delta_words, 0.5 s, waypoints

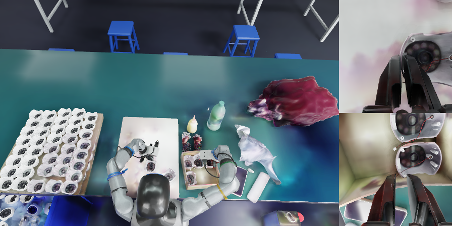R 263 1075 422, -9 99 5, 8 -4 100, 13. L -75 1135 461, 44 88 -16, -25 -5 -97, 4. Camera 1180, 2 82 57, 100 -2 0

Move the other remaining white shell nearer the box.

R right 0 tipaway 0 open 1 L left 3 down 6 tipleft 1 open 10
